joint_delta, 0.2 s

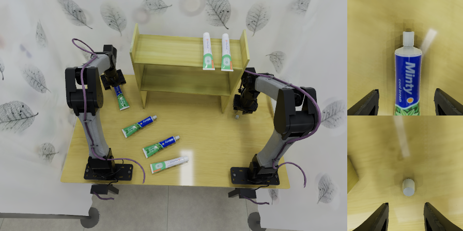R joints 5 103 64 -51 0 18, 304 -279 60, -1 1 -100, -21 -98 0, 34. L joints 3 121 89 -48 -4 -23, 432 345 61, 15 8 -98, 44 -90 -1, 54. Camera -177 41 924, 46 0 -89, 3 -100 1

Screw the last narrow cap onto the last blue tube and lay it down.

R495516472545499500501 L499509471543501508499
